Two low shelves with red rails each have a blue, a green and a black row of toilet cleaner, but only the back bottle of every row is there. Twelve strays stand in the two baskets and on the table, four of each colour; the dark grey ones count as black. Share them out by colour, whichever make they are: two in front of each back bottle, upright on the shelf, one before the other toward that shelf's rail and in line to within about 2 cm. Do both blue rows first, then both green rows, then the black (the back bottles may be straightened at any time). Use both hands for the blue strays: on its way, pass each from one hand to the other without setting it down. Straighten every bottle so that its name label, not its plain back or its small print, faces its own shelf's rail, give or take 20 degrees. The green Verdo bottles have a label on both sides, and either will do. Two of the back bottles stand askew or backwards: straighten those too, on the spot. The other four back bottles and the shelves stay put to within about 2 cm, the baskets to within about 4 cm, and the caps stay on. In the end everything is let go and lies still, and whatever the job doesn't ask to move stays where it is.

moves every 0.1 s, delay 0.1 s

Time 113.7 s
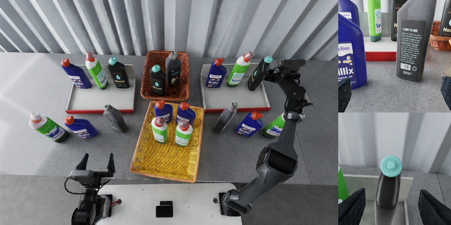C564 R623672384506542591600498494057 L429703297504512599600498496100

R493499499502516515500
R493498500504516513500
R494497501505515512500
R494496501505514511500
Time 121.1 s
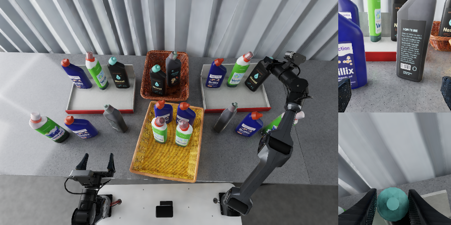C564 R623675400484531594590543501043 L429703297504512599600498496100

R495487480502497504505 L499488507495499500460
R497487469502497504500 L498478515491499500472
R497484463502496506500 L497465522489498501491
R492484470499502509500 L494452532489497502500
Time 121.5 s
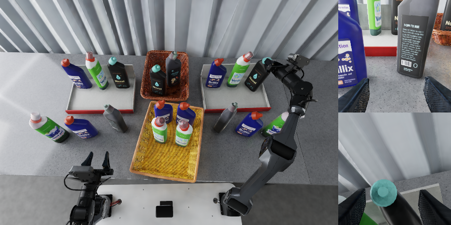C564 R625673391485533593591541500057 L429701300504523597600498497059

R487487479495508511500 L491445539489496504500
R484492489493513512500 L486440544491495508500
R483496496493515512500 L482437546493494512500
R484498500494515511500 L478436547495492514500
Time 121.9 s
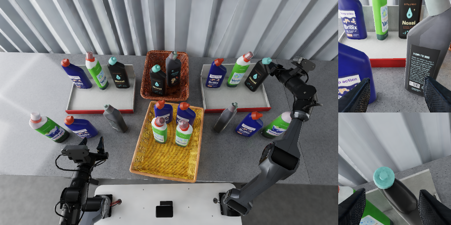C564 R625671385494540592589544486057 L426686311498534594600503501059

R486499501495516511500 L476436547497491516500
R487499502497516510500 L477438548499489514500
R488499503498516508500 L478439549500488513500
R488498503500516507500 L481443550501486509500
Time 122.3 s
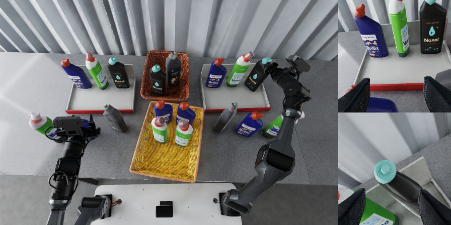C564 R621672384508548587581548466057 L419669329483539591598519510059

R489497504501516506500 L484447550502485507500
R490496504502516504500 L490455550503484506500
R490496504503516503500 L494459549504484505500
R491496503503515502500 L497462550507483505500
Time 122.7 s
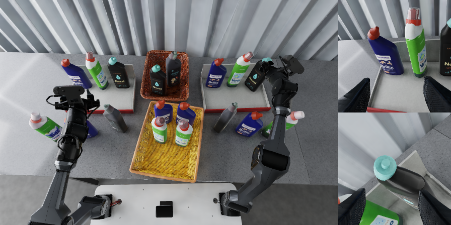C564 R618673384524552582570549448057 L417658353467540585593527524059

R491497503504515502500 L498462550509482505500
R492499503504515501500 L500470551510483505500
R493501502503516500500 L501476550510484505500
R495503501503517499500 L499485543509487504500
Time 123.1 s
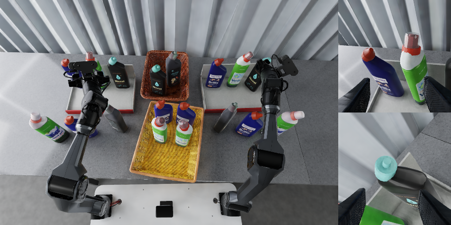C564 R615671384538550578559552438057 L422660377455537581589529536059

R497505501504518498500 L496487537508489504500
R498503503506518497500 L491488525506492503500
R498503503507518496500 L487486515505494503500
R500501504509518496500 L483472499506495503500
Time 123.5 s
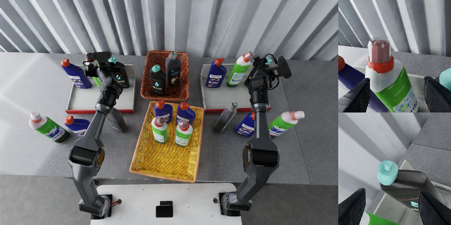C564 R614670384554543573546557432057 L426674395452539579587531538059

R503498505511519495500 L483458488508495502500
R507499508508513495500 L483449482509495502500
R511500510505508495500 L486446480510495502500
R509502506500504496500 L487446480509496502500
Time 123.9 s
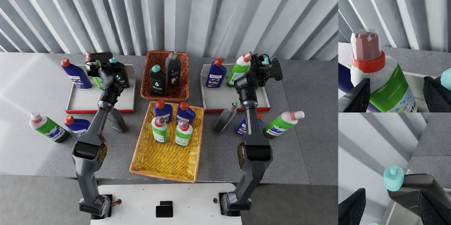C564 R613669387564534569537565434057 L424677396451540578587532538059

R508502502498503496500 L487446480509496502500
R507502500497502495500 L487449481509496502500
R507503498497502495500 L489458483507496502500
R507504498497502495500 L492472488505497502500
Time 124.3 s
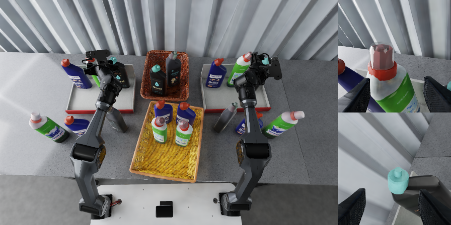C564 R613668389564533569536566435057 L422667394449534579585530542059

R507504498497502495500 L497487494
R506504499497502496500 L500499498
R504504499497502497500 L502503501
R503503499 L502504501
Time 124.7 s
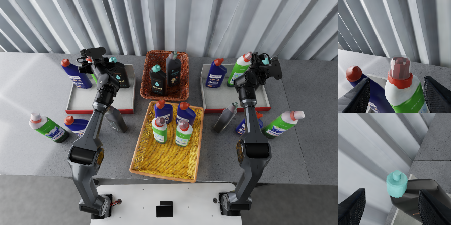C564 R615669389566532568538564433057 L420663392447532579584530545059

R502501498 L502503501
R501498499 L502503501
R500497499 L501503501
R500497499 L501503501
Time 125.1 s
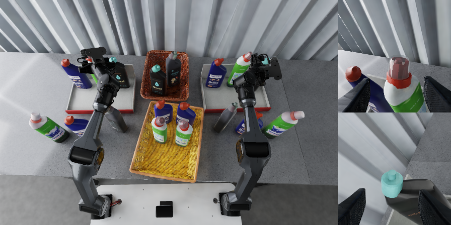C564 R615670388567533567538563432057 L421663392447532579585530544059

R500498500 L500503501
L500502501
L500502500
hold
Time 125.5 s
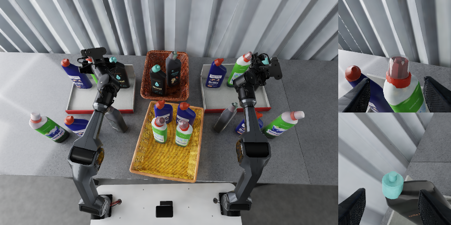C564 R615669388567533567538563432057 L421663392447532579585530544059

hold
hold
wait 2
R508504508500502501500
R516509516501505501500
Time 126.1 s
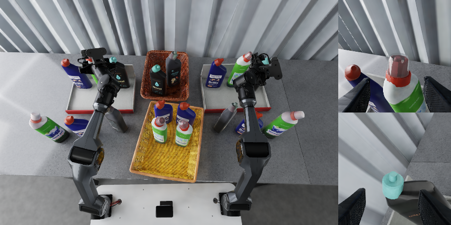C564 R615669389567532567538563432057 L421664392447532579584530544059

R522512521500504501500
R523514521
R518511516
R512507510
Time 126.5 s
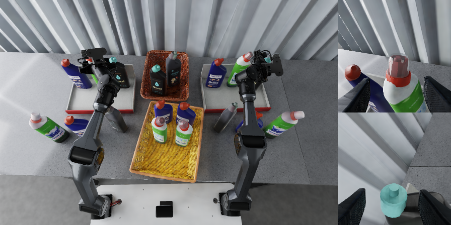C564 R622673395570532564535562430057 L421664392447532579584530544059

R505501505501499500460
R501498502502499500460
R499496501502499501460
R500499500501500501472
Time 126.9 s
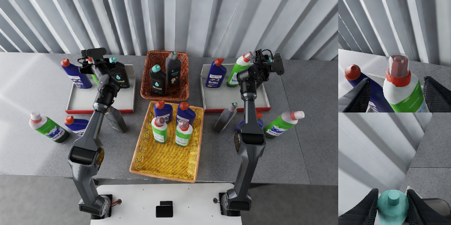C564 R624675397569532564535562430030 L421664392447532579584530544059

R500498499501499501472
R500498499501499501472
R500484498502499500490
R501469497
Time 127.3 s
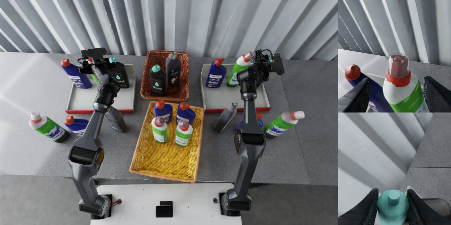C564 R624675397569533564536562430030 L421664392447532579584530544059

R501471497
R499474496503500499490
R498474496505499498490
R498473497506498497490
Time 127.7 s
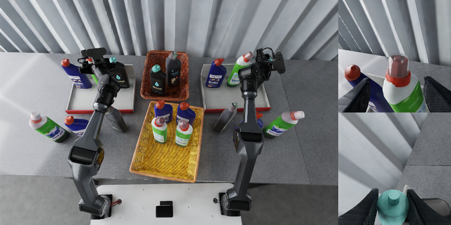C564 R624675397569537562533561428030 L421664392447532579585530544059

R498473498506498497490
R498473498506498497490
R498475498506498497490
R498476499505498497490
R498478499505498497490
R498480500505498497490
R498486500504499498490
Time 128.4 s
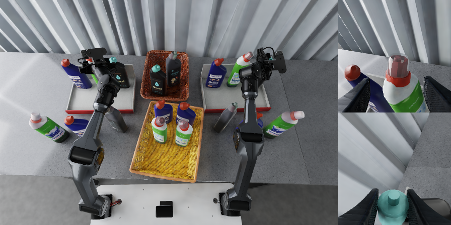C564 R624671397569534564534562429030 L421664392447532579585530544058

R498493501
hold
R499504501
R500504501
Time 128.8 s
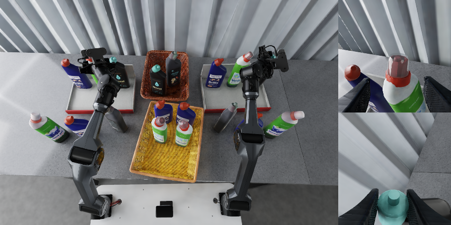C564 R625668396570532565535563431030 L421664392447532579585530544058

R499504501500495500490
R498504501501490498490
R494502505502481498490
R494497508503475499490
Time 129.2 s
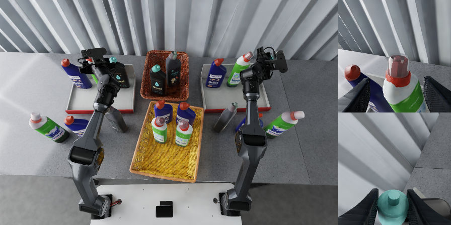C564 R623670397565532569540563433030 L421664392447532579585530544058

R495491508505474499490
R495487507506476500490
R495486506507480501490
R495485506507483502490
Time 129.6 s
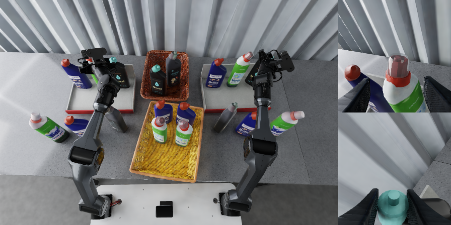C564 R623670399543529585558563449030 L421664392447532579585530544058

R496484506508486503490
R497481505509488503490
R498479505510489503490
R500477505511490504490
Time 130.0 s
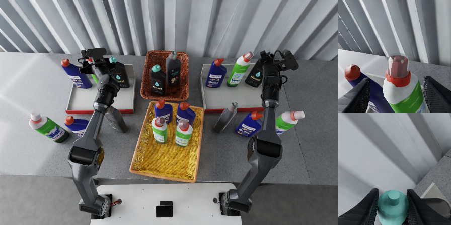C564 R623671400531531590565562456030 L421664392447532579585530544058

R500478506511489505490
R500480507510489506490
R499484507509487507490
R497489508507485508490
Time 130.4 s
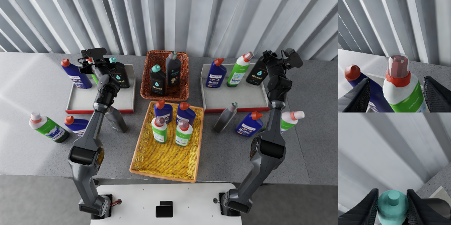C564 R623668400521529593570562465030 L421664392447532579585530544058

R494489508507482509490
R490486508507479509490
R488482506508480510490
R487480504509482510490
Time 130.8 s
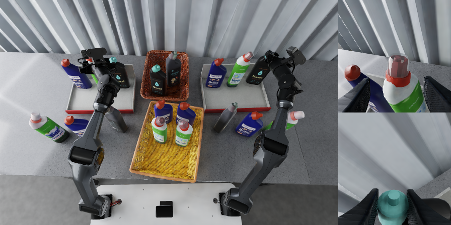C564 R623669402503530595576562478030 L421664392447532579585530544058

R489486503509489511490
R490492502508494512490
R490493503508497513490
R490491502508498513490
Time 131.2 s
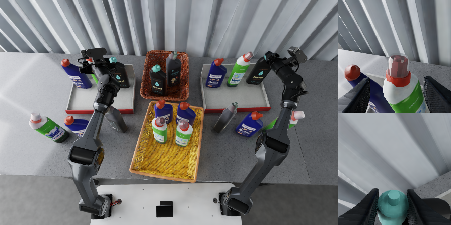C564 R623673402494532595578561484030 L421664392447532579585530544058

R491483501510498513490
R490478501510498512490
R489489502507497512490
R489500503504496513490
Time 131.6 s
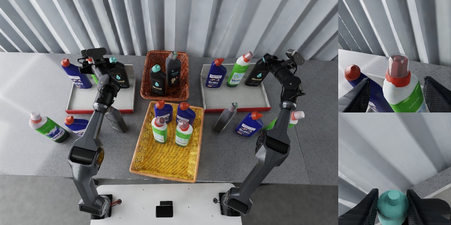C564 R623674402494531595578561485030 L421664392447532579585530544058

R488509504501495513526
R487517505498494513526
R492509503500497508522 L497503509
R497504501500499504500 L493505517500501500500
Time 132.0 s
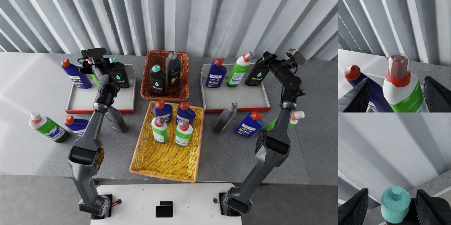C564 R624672402495530595579559486054 L421664392447532579585530544058

R496507502500498505500 L487508524
R493511504500497509500 L483511528
R490514506499496512500 L482512525
R489516506499496513500 L486510520
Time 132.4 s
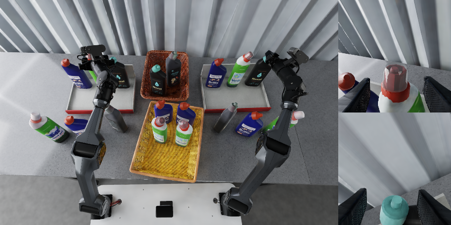C564 R625670401499530595583553484054 L418666399448531579585531544058

R488517506499496514500 L490506513
R488520507499496514500 L495503509
R488517506499496514500 L498499505501501499460
R489513505500496512500 L499497503501500499460
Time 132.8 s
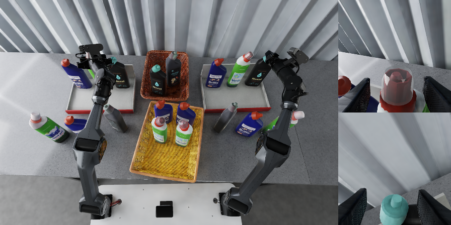C564 R625672402498530595582556484054 L414670403447533578584532544045

R491508504500497510500 L499496502501500498460
R493502502501498507500 L499496501501500498469
R496498501501499504500 L499497500501500498469
R498497500501499503500 L499497500501500498469
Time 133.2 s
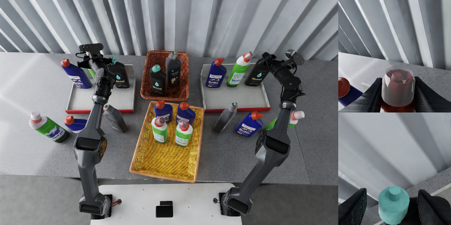C564 R623674402494530595578561486054 L414670404447532578584532544032

R499497500 L499483499502501499490
R499498500 L499468498503501500490
L500471498503501500490
L501473496504501500490
